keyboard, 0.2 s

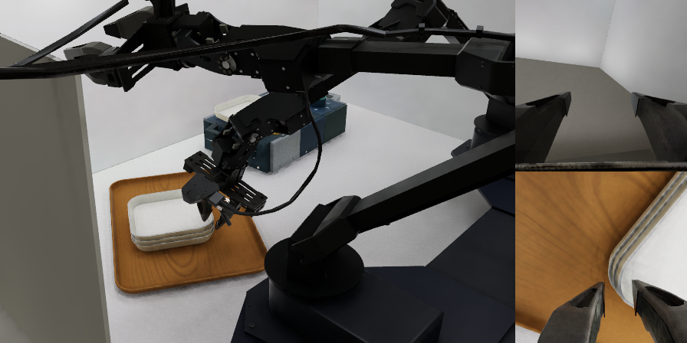R -79 551 840, -30 93 20, -80 -36 48, 21. L -206 190 695, -88 8 47, -45 19 -87, 68. Camera 604, 0 48 88, 100 0 0

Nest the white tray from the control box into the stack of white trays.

R> d9 r20 w11 e6 j1
